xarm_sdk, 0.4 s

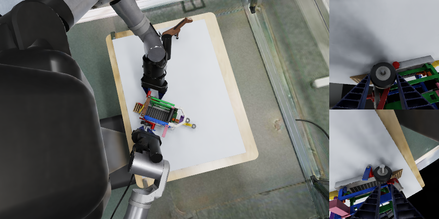R 144 36 83, -5 44 -89, -80 52 31, 23. L 217 172 35, -12 -49 -86, 81 -55 20, 52. Camera 211 -50 995, 4 16 -99, 97 -24 0
right.set_servo_cartesian([144.2, 36.1, 82.8, 161.1, 19.0, -129.6])
right.set_gripper_position(188)
left.set_servo_cartesian([217.2, 172.4, 35.3, 167.0, 27.5, 50.0])
left.set_gripper_position(424)

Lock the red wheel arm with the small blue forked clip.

right.set_servo_cartesian([142.9, 33.6, 81.5, 161.3, 18.6, -129.5])
right.set_gripper_position(182)
left.set_servo_cartesian([219.3, 175.5, 34.7, 167.0, 27.0, 50.2])
left.set_gripper_position(92)
